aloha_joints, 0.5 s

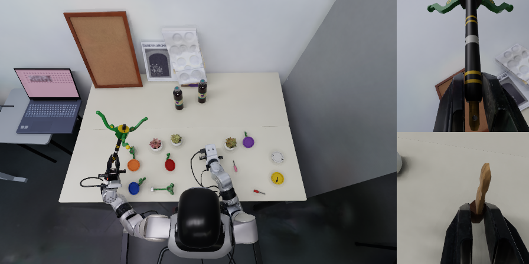R joints -29 1 15 -12 14 59 -16, 376 -28 52, 83 23 -51, 28 -96 1, 12. L joints -9 36 35 31 -35 -62 -47, 254 358 243, 76 -21 62, 19 -84 -51, 15. Camera -9 14 1030, 44 1 -90, 3 -100 1
[-0.149, 0.631, 0.618, 0.541, -0.614, -1.075, -0.823, 0.18, -0.504, 0.012, 0.268, -0.213, 0.238, 1.028, -0.288, 0.15]

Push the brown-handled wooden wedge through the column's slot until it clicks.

[-0.093, 0.300, 0.578, 0.163, -0.162, -1.030, -0.472, 0.00, -0.595, -0.113, 0.380, -0.158, 0.165, 0.933, -0.238, 0.00]
